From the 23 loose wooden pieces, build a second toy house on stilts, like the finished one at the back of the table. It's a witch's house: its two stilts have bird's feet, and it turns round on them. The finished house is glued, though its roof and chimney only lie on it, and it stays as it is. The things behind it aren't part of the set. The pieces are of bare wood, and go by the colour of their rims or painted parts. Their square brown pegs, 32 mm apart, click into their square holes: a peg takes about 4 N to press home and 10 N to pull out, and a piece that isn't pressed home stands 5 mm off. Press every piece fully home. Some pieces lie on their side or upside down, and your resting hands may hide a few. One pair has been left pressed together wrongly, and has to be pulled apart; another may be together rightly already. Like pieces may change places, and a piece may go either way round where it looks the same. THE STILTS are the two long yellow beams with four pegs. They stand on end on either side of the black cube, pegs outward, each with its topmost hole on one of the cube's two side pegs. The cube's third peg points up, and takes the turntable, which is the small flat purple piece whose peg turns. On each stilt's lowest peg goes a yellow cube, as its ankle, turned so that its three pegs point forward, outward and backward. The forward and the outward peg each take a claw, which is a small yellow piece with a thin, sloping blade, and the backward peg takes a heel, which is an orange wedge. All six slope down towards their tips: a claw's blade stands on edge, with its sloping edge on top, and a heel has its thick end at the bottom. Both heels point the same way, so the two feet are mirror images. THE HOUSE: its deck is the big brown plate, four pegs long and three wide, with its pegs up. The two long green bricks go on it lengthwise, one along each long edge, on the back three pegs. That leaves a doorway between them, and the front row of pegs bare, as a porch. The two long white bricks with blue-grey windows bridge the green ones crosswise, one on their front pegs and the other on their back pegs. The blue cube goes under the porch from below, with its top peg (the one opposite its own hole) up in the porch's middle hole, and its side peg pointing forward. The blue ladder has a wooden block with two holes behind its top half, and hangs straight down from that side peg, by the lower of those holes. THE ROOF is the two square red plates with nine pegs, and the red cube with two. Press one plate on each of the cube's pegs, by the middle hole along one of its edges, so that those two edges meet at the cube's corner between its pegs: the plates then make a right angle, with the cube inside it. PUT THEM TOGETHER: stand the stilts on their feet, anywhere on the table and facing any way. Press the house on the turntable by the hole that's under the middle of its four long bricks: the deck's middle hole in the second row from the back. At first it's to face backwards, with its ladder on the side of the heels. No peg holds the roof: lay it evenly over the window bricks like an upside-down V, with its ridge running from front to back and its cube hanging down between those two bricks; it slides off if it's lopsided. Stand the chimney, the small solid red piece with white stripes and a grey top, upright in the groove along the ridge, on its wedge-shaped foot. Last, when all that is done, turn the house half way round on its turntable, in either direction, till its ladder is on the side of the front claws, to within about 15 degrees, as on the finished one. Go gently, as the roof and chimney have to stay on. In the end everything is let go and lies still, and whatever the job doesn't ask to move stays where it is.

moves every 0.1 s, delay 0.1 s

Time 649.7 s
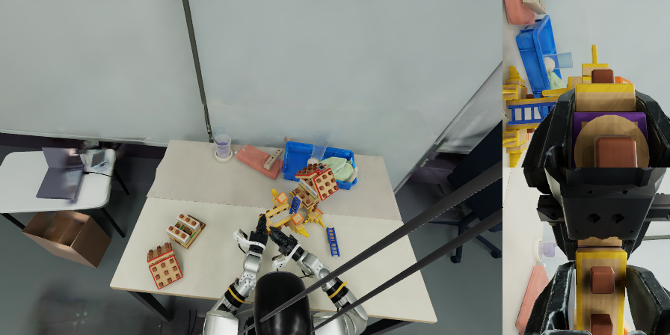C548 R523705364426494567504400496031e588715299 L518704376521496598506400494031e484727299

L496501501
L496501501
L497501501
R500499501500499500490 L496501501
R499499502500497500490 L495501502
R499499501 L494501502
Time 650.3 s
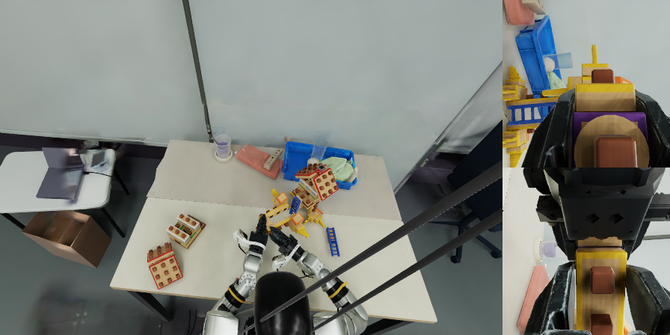C548 R523705364426494567505400497031e588714299 L518704376521495598506400494031e484727299

L493501502499498500490
L494501502
L494501502
L494501502
L494501502
L494501502
L494501502
L494501502
L494501502
R500500501500500500520 L497500501
R500500502500500500520 L499499500500499499490
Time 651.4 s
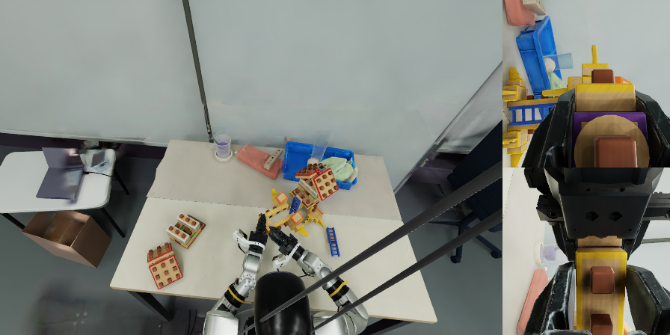C548 R523705364424495565505400497032e589714300 L518704376521496598506400494031e484727299

R510501494500500500516
R519504487 L504494499503502500490
R530504483 L504494499503502500490
R533504484 L505493498503502499490
R529504489 L505492498503502499490
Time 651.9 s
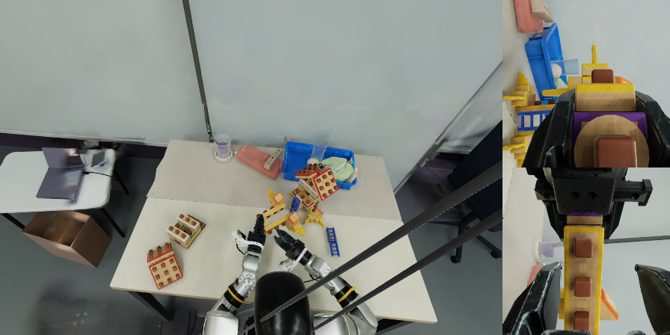C548 R530705360424493565505400496049e593711294 L516705377518498598507400497031e483727299

R526502492 L499498505503503500490
R527503494 L493504513503503500490
R527506496498502499500 L486507512502507506490
R523506497 L482506507503510512490
R514505499 L483500500504514516490
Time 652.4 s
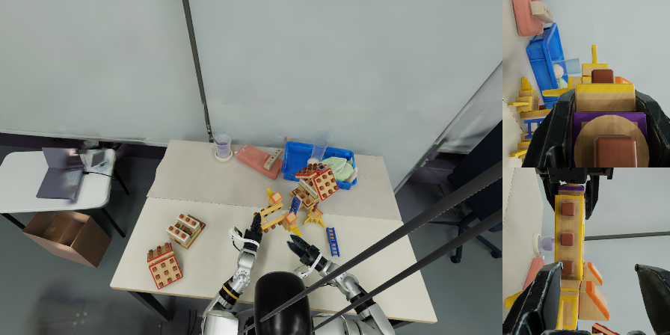C548 R541704355424492564506400495049e599704287 L512708380523497597513401494031e478726299

R509506502498501498500 L484497496505515515490
R505507503497501498500 L485496494504515515490e469487495
R505508503497502498500 L483496494504514515490e474486494
R505507503497502499500 L490490493505514515490
R505507503497502498500 L492486492505513516490
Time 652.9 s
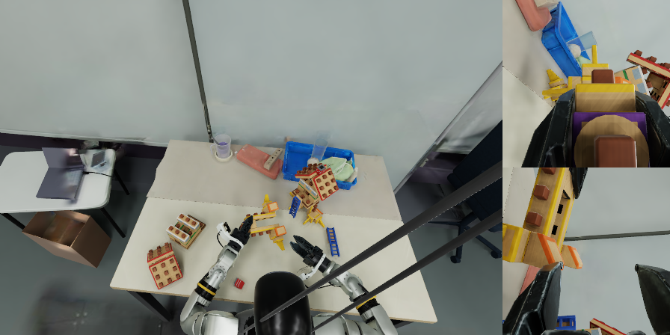C548 R542704355424491564506400494049e600703286 L505710378544502590538409484031e463720298

R504506502497502498500 L504484493504514515490
R502504501 L511480494505514515490e493487514
R501502501 L516480496505514515490e499490518
L515483497505513517490
L513486499505511518490
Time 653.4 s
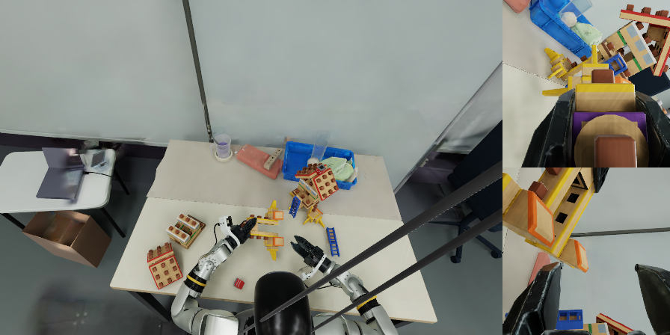C548 R544705355425495565505400497049e600702286 L510705374561511578554422468031e457713303

L512488499504511518490
L515491498503512518490
L515491499502512517490e507484524
L517493498502512516490e512486524
L516494499503512517490
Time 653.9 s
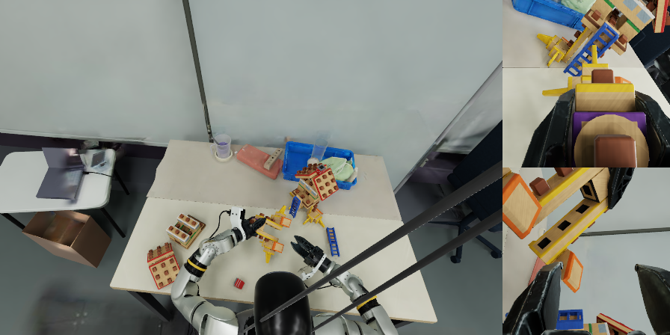C548 R544706355425495566504400497049e600702286 L518701373571525565565443451031e457704313

L512497502504510518490
L515501501503511518490
L514509501502511517490
L512512502503512517490e516488516
L508515504503512517490e515489514
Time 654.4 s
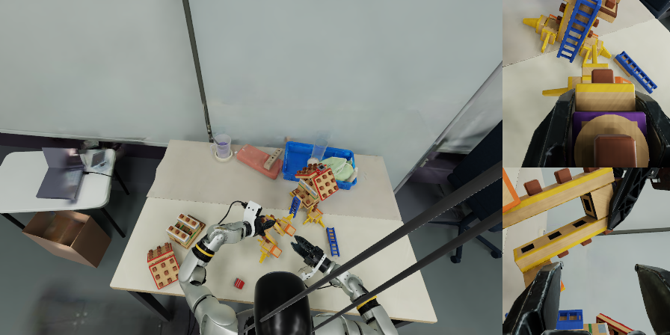C548 R544705355425495566504400497049e600702286 L526702372574543553567465435031e462696322

L503516505504511518490
L500516507505510518490
L502517505505511517490
L502516506505512517490
L501515506505511517490
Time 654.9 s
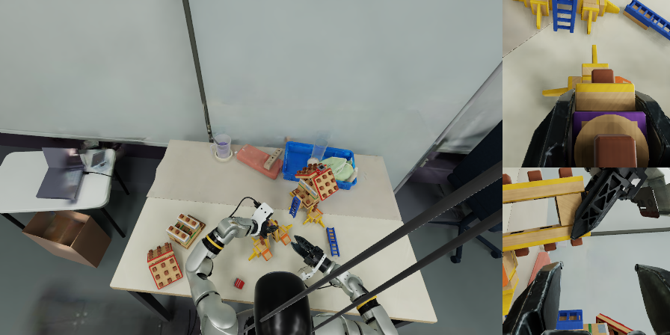C548 R544705355425495565505400497049e600702286 L529712372569561540559486420031e467691327

L500509506503506511490
L500505506503504506490
L500504506503503504490
L501503507504503504490
L502500507504502503490
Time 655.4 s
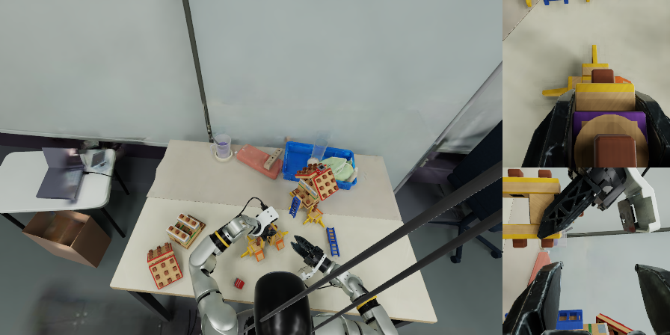C548 R544705355425495565504400497049e600702286 L529719371562571533550497413031e470688329

L501498507503500500490
L501497507503499499490
L501497507502498498490
L500499506502498498490
L500497506502498498490
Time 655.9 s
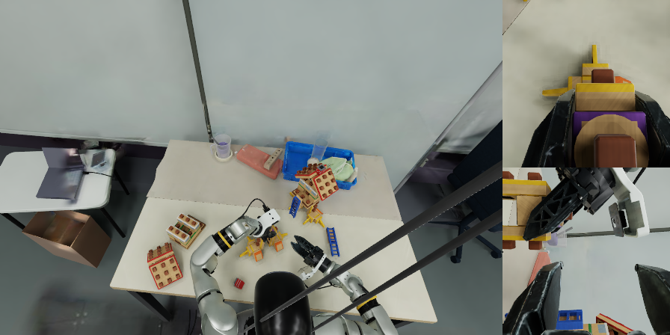C548 R544705355425495565504400497049e600702286 L529723372560573532548500412031e471688329

L500494506502498498490
L500491507502498498490
L500491506502498498490
L500491506502498498490
L500491506502498498490
L501492506502498498490
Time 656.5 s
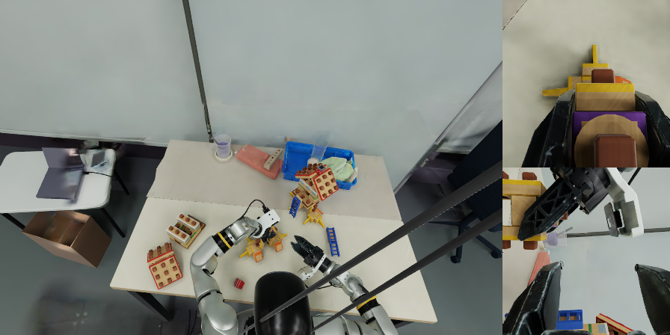C548 R544705355425495565504400497049e600702286 L529724372560573533548500412031e471689329

L501493504
L501495503
L501497500
hold
hold
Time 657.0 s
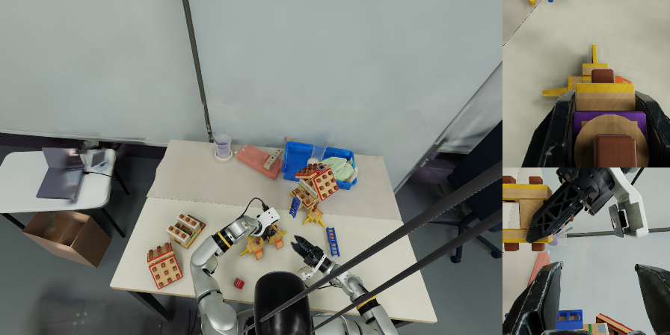C548 R544705355425495565504400497049e600702286 L529722373560572535550501413031e471689329

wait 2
L500503500
L500506500
L500506500
L499509499
L499510499
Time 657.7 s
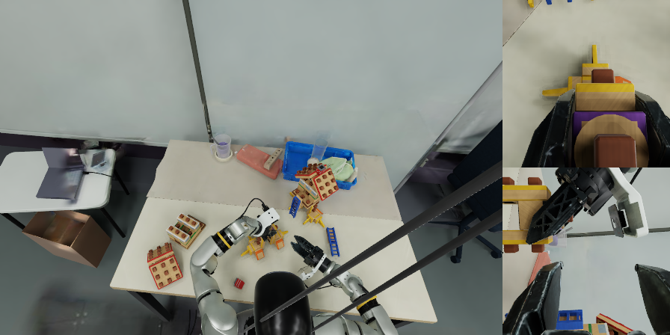C548 R544705355425495565505400497049e600702286 L530722373561571535550500413031e471689329

L499509499
L499506500
L500504499
L499504499
L499504499
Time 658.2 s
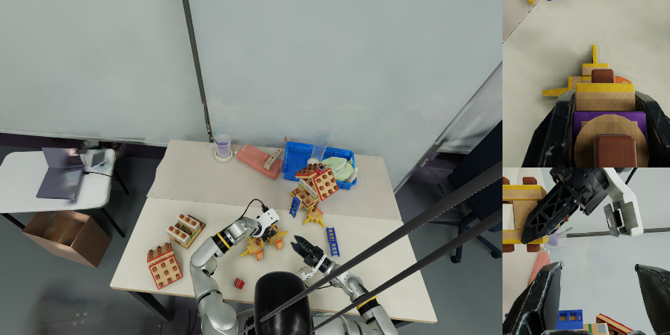C548 R544705355425495565505400497049e600702286 L530723373561571536550500413031e471690329

L500504499
L500504499
L500503499
hold
hold
hold
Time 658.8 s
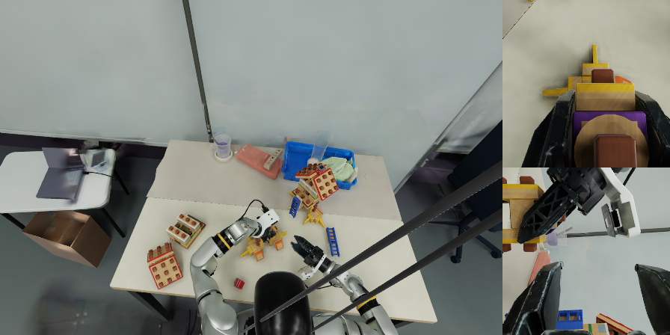C548 R544705355425495565505400497049e600702285 L529724373561571535550501413031e471690329

R508501498495504504506 L499502499499501500519
R516501496490509508506 L499503499499501500519
R522499496487513510500 L492495495499500500516
R523497497487514511500 L483487493
R521496498489512510500 L479477486
R519497498490511509500 L477473483
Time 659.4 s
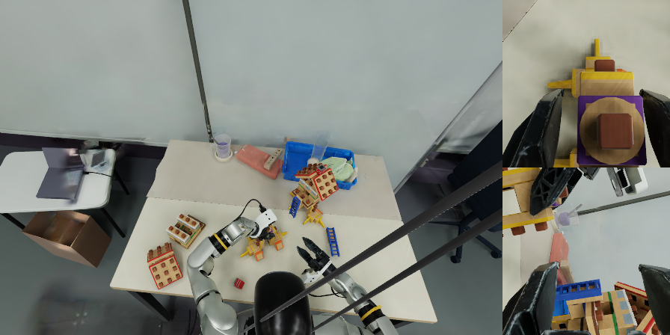C548 R551707353436499577517402512055e601700278 L526722372560572536549502413049e468689327

R516498499491509507500 L481474482
R516499499491510507500 L487476474499507497506
R517500498490510507500 L492478467499513496506
R515500498491509506500 L494482468499513496500
R516500499491509507500 L501486463498514495500
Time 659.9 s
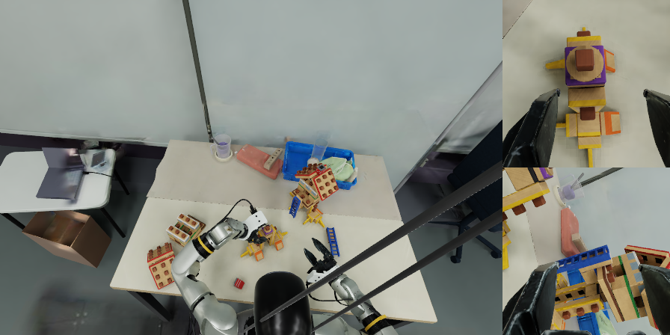C548 R558707352448505585530408524055e601697272 L518711363564570531543501410054e458684322

R517502500490510507500 L503489460498515494500
R516504500491509506500 L503490462498514495500
R516504501491510507500 L504490462499515494500
R517506501490510507500 L504492459499515494500
R516506501490509507500 L503493463499513495500
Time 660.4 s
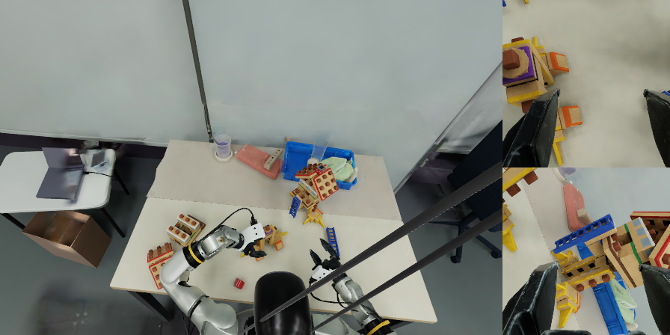C548 R564708352459512590543415531055e601696268 L518707347573566516522498403054e452682316

R516507503490510507500 L505499462499514495500
R516508504489511507500 L504506462498515495500
R515509503490510506500 L502509466499513495500
R514509504490509506500 L501518477501513495500
R514510505489510507500 L501528482500514495500
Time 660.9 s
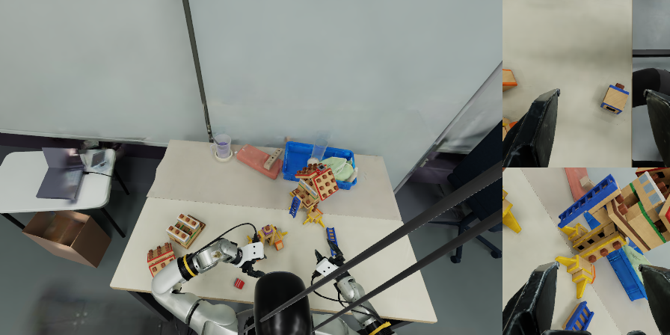C548 R570711354470523593556426536055e601695268 L520709331580561498500496400054e448685310

R513509505490509506500 L501530488501513496500
R513511505490509506500 L500534492500513497500
R514511506489510506500 L498539498500513497500
R513511505490510506500 L497538499499512497500
R514514506488511507500 L496540500500513497500
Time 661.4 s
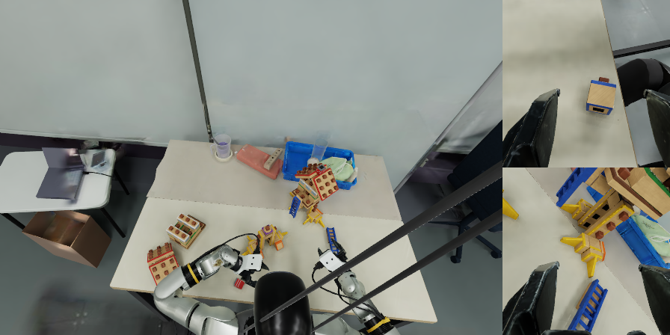C548 R575715357479534592568438538055e602696271 L521722326582554481479498402054e449695307

R515514508487512508500 L496542498499514497500
R512513506489509506500 L496533499499510499500
R514517505488511506500 L495526498499507500500
R515518507487512507500 L496521497498506499500
R517518510485514508500e502499524 L498516497498504499500
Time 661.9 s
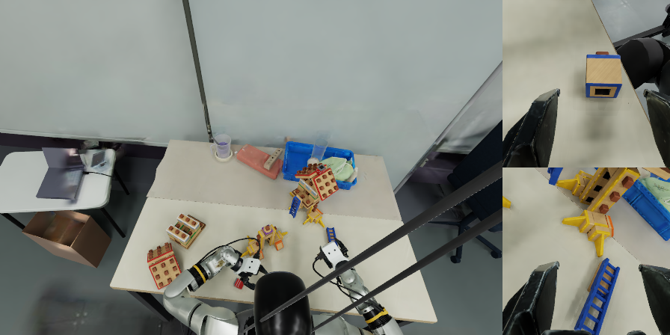C548 R579718360487545588580452536055e602697278 L521735326580551468463500407054e453703308

R519522509483515509500e501498524 L497509498
R518522508482515509500 L498504497
R518522509482515510500 L499503497
R519524507482515510500 L499503497
R519525507482516510500 L499503497
